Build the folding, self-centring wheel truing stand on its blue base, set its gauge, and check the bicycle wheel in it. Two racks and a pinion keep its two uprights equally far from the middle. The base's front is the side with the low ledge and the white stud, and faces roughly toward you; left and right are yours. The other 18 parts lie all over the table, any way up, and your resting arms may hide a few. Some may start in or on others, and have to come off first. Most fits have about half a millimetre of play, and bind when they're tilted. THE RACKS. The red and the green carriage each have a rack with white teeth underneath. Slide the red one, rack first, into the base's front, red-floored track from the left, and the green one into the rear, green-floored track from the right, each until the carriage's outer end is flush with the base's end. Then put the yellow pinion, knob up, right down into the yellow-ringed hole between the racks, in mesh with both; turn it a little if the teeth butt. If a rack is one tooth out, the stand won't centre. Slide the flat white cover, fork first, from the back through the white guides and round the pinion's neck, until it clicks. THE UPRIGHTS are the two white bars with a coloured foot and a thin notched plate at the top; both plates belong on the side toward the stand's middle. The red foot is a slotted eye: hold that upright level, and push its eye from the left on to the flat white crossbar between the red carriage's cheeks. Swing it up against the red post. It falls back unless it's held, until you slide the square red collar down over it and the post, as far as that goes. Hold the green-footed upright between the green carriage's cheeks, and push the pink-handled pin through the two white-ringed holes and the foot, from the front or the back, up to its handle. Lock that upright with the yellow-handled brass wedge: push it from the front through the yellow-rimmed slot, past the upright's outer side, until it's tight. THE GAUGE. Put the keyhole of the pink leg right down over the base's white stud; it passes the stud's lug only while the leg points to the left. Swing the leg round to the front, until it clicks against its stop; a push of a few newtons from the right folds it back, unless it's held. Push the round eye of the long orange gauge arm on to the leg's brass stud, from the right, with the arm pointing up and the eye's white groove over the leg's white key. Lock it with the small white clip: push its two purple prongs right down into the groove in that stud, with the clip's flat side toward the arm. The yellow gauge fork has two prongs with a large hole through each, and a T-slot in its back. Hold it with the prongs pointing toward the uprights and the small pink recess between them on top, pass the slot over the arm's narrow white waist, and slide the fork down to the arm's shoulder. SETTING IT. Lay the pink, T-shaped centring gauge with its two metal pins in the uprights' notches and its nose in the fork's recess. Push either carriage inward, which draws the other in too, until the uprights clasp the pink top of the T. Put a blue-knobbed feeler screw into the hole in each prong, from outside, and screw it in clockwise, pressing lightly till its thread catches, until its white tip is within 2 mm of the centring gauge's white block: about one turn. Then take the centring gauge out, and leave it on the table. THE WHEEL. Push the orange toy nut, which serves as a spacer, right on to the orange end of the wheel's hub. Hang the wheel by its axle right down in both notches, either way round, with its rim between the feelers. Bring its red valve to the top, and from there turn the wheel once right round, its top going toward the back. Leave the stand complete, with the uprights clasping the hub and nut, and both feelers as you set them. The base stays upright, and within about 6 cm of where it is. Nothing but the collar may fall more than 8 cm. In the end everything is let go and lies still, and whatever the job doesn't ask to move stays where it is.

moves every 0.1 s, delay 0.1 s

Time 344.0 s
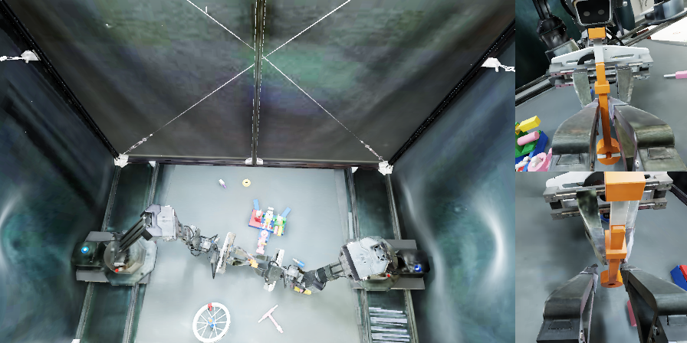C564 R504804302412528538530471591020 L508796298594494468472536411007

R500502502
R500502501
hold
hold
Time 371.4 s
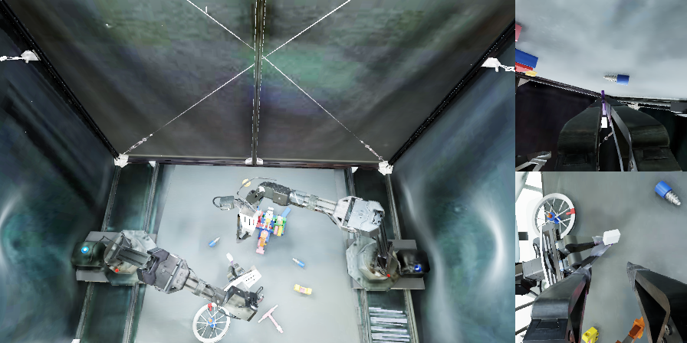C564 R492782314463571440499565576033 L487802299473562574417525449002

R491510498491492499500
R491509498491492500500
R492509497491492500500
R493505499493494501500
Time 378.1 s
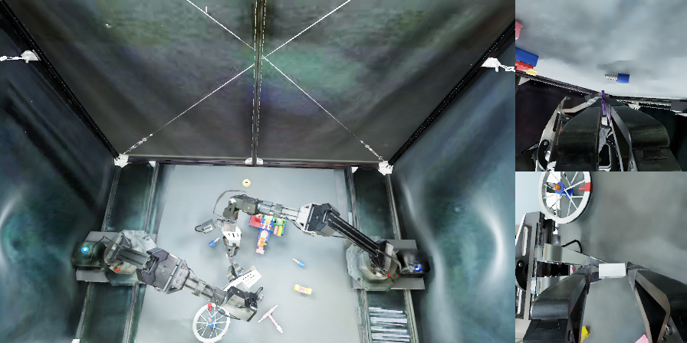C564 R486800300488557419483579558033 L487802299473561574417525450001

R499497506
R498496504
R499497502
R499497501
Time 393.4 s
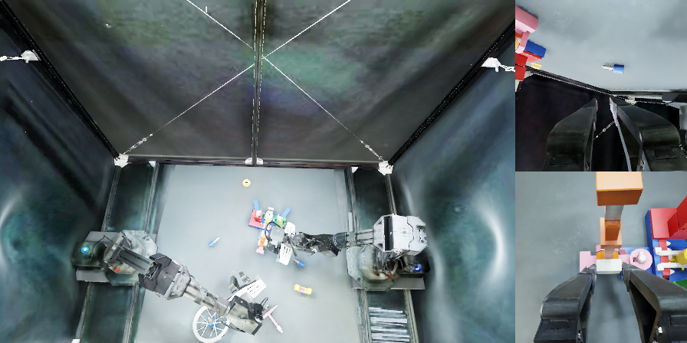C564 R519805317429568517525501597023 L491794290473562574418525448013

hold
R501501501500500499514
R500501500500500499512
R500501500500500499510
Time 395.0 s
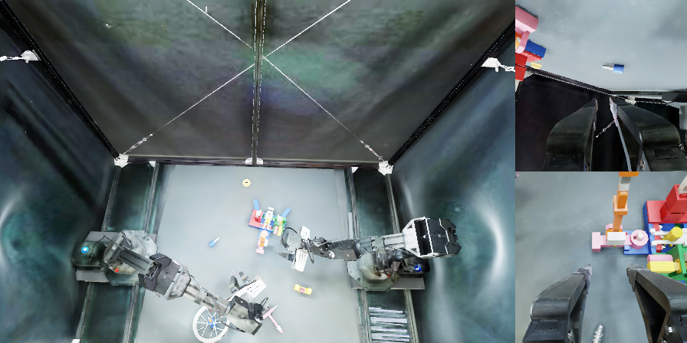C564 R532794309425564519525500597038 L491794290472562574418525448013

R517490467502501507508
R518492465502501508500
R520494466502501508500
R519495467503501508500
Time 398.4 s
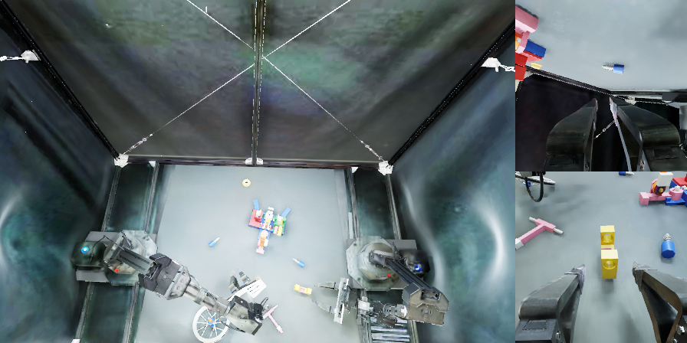C564 R562807272407526527528500596045 L491794290473562574418525448013

R494510503
R495508503
R496508503
R496508503
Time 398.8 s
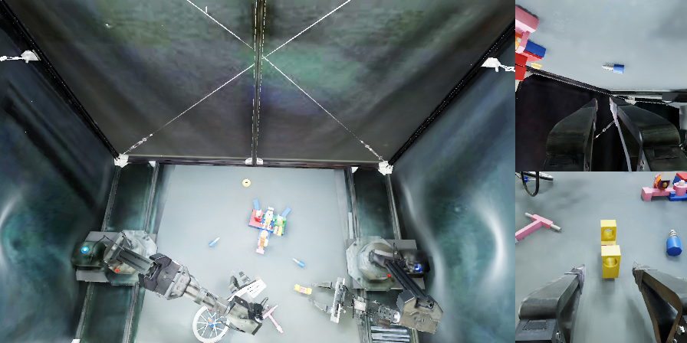C564 R560811272407526527528500596045 L491794290472562574418525448013

R496507503
R495504503
R494503503
R496501503
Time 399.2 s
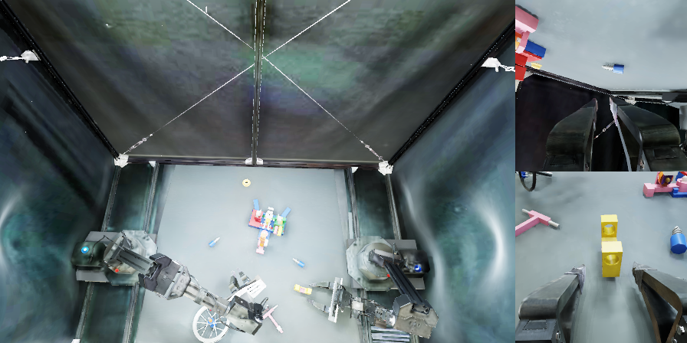C564 R558813273407526527528500596045 L491794290473562574418525448013

R498500502
hold
R500500503
hold
hold
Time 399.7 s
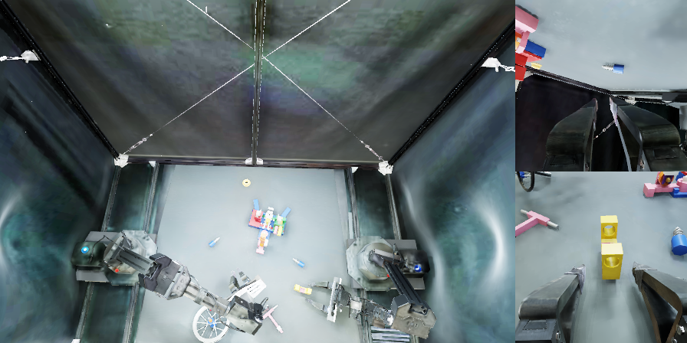C564 R558813273407526527528500596045 L491794290473562574418525448013

hold
hold
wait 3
R500500500500499500460
R500500500500499501460
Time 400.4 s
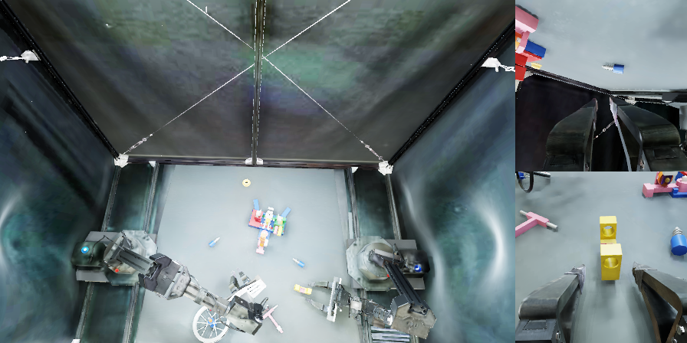C564 R558813273407526527528501596033 L491794290473562574418525448013

R500500501500500500468
R500500500500500500483
R500500501501500500483
R500500500500500500483
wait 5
R500496500
R500491501
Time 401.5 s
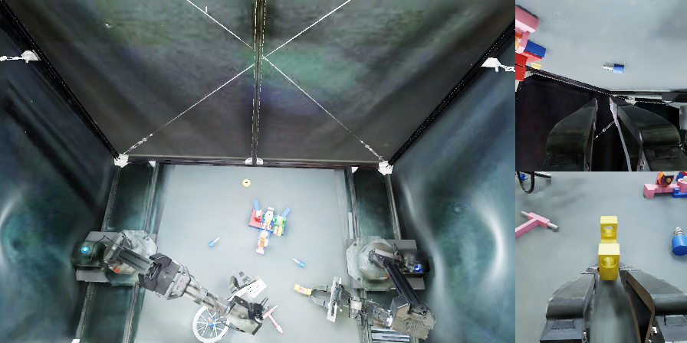C564 R557813273407525527528501596018 L491794290473562574418525448013

R500481500
R501474500
R499472504504505496490
R497474505509510491490
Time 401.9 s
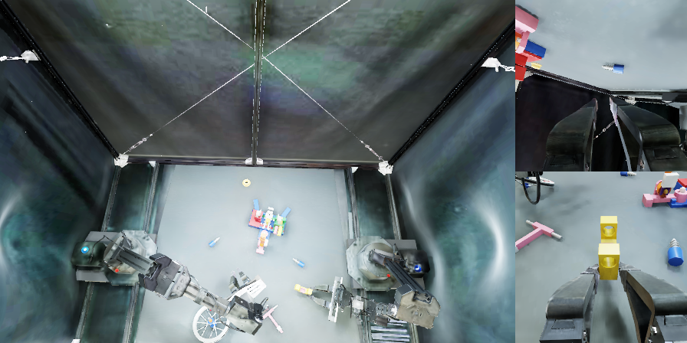C564 R557805273408526528529497596018 L491794290473562574418525448013

R490469512509514489490
R484463516507516490490
R478461526502516494490
R474461531498515497490
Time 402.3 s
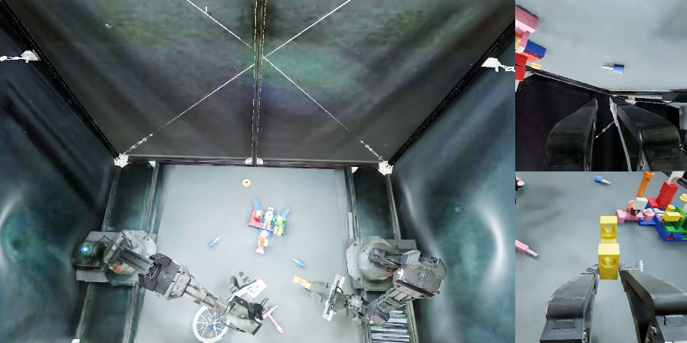C564 R553794281418533547543479588018 L491794290473562574418525448013

R474469533493512501490
R476476531491508504490
R478480527491505505490
R479483528489503507490
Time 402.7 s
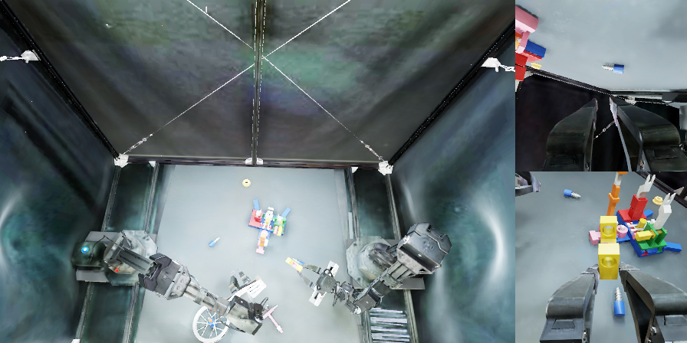C564 R547786292425535555554485583018 L491794290473562574418525448013

R480487531487502509490
R483490528489502508490
R484492527487501510490
R484494526484499512490
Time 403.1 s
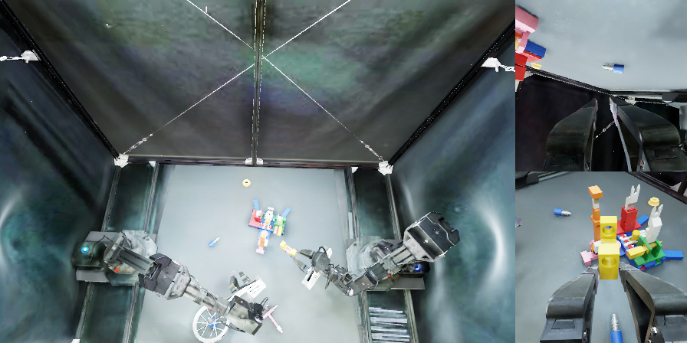C564 R541782304424536554559501581017 L491794290473562574418525448013

R485495526483499513490
R486496525483498513490
R487497519483496513490
R488497517484496512490
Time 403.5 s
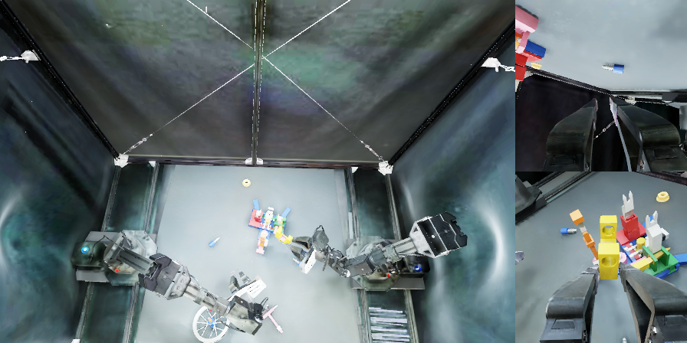C564 R537781316418534546556532576017 L491794290473562574418525448013

R490498514485495512490
R490499512485495512490
R491500510485494511490
R492501508485494511490
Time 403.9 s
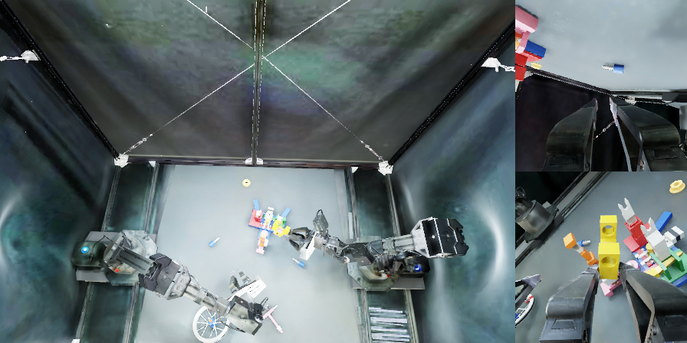C564 R535781322412529537547557567017 L491794290473562574418525448013

R493501506485494510490
R492500504484493511490
R492499502484493511490
R493499502484493511490
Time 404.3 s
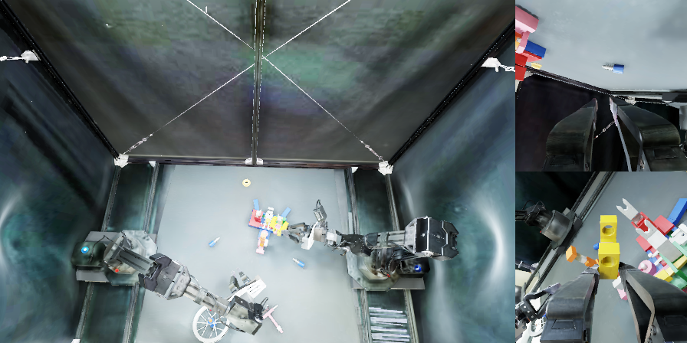C564 R533781325407524527535576555017 L491794290473562574418525448013

R493498500484493511490
R493498500484494512490
R492497500484494512490
R491495500484493512490
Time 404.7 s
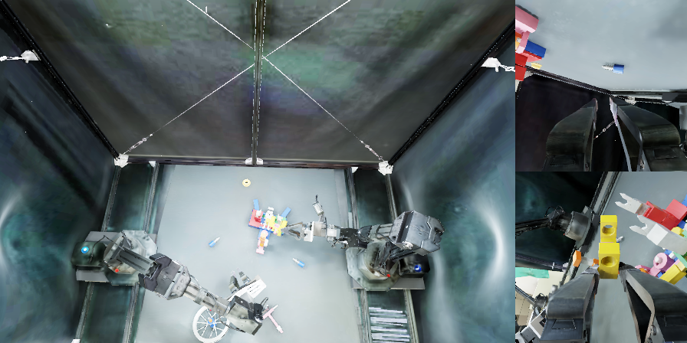C564 R532782325403517517522590537017 L491794290473562574418525448013

R491495500484493512490
R490495501484493512490
R489495500484493513490
R489495500484493512490
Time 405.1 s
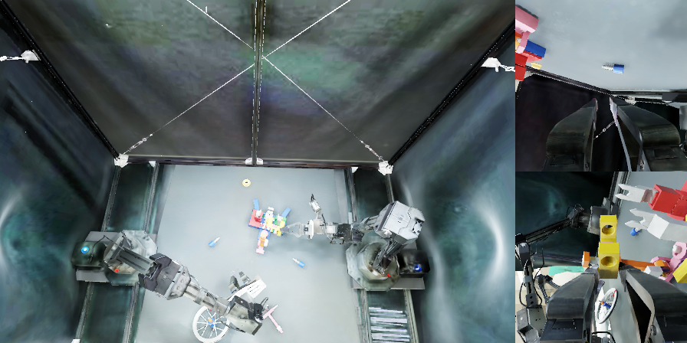C564 R531782325401508508510598520017 L491794290473562574418525448013

R491495500488495510490
R492495501492496508490
R493496501494497506490
R493496501494497506490
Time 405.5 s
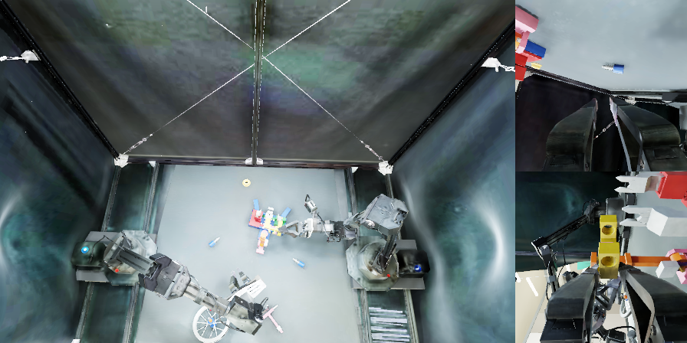C564 R529782324400499502499600503017 L491794290473562574418525448013

R490497501497498504490
R488497502500499503490
R487496501
R487497499
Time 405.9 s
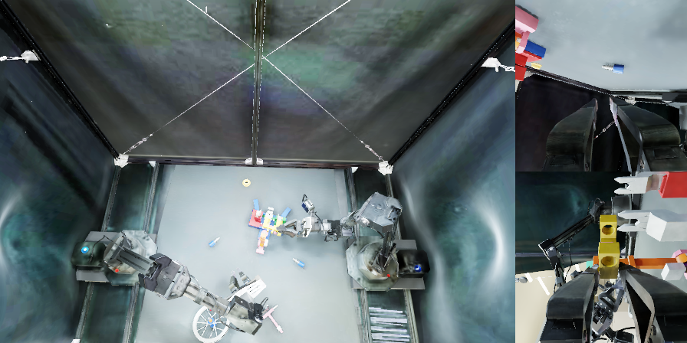C564 R527782325400496501496600500017 L491794290473562574418525448013

R487497499
R487497500
R489497499
R491496499
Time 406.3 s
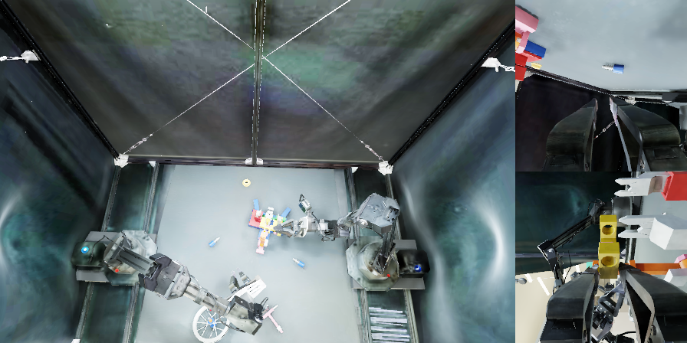C564 R524782325400496501496600500017 L491794290473562574418525448013

R494497499
R495497499
R495497498
R495496499
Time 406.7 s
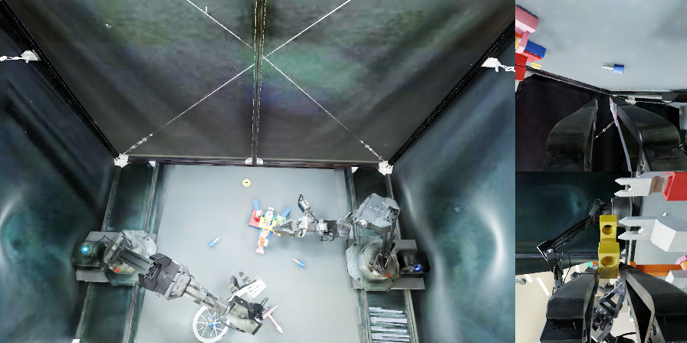C564 R523782325400496501496600500017 L491794290473562574418525448013

R496497499
R498498499
hold
hold
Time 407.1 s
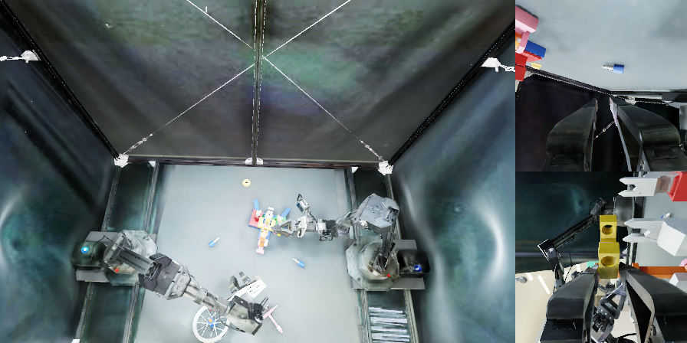C564 R523781325400495500495600500017 L491794290473562574418525448013

hold
R499500497
R498500494500499499490
R498500492
R499500493
R501499496
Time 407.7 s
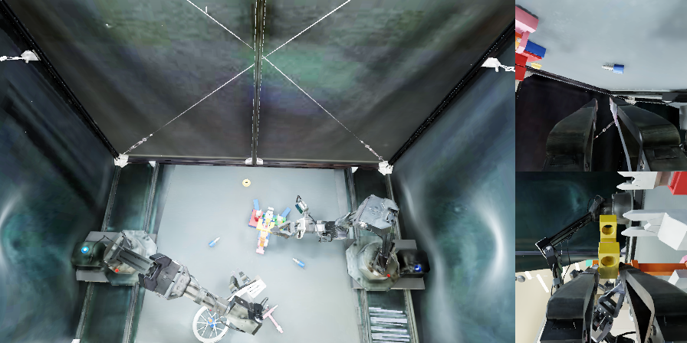C564 R522782323400496499496600500017 L491794290473562574418525448013

R501498499
R501498500
R502498500
R502498499
R501498500
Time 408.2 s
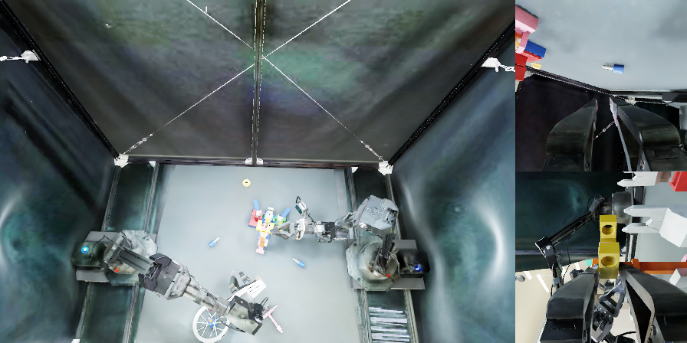C564 R521781322400496499496600500017 L491794290473562574418525448013

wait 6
R501501499
R501500498
hold
R500499498
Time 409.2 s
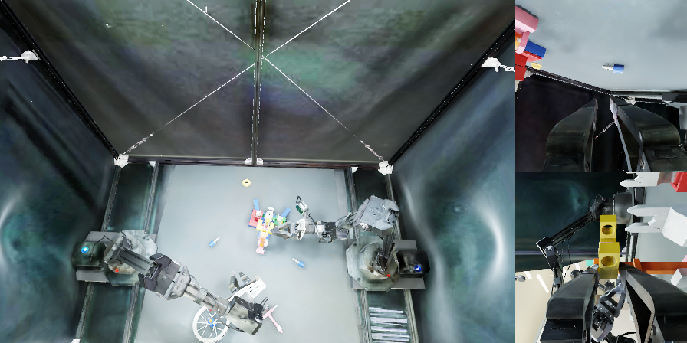C564 R522781322400496500496600500017 L491794290473562574418525448013

R500501497
R499500496
R499499494
R499500494
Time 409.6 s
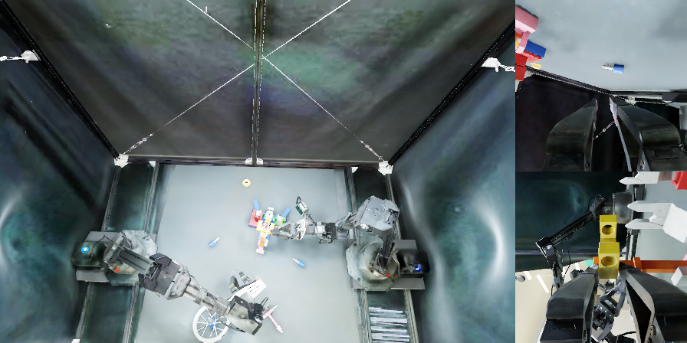C564 R522781322400496500496600500017 L491794290472562574418525448013

R498500493
R498499494
R498499493
R499500495
